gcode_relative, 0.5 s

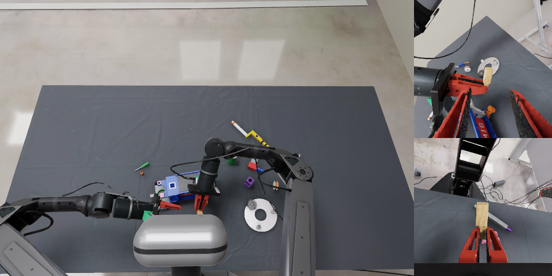R 281 -25 217, -72 25 -65, 2 94 34, 10. L 254 50 278, -5 -92 -39, -80 27 -53, 41. Camera 65 -30 1208, 45 -3 -89, -3 -100 2

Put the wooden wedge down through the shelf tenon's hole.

T1 G91 G1 X-5.7 Y7.7 Z8.1 A-6.3 B4.7 C-6.2 S0.0
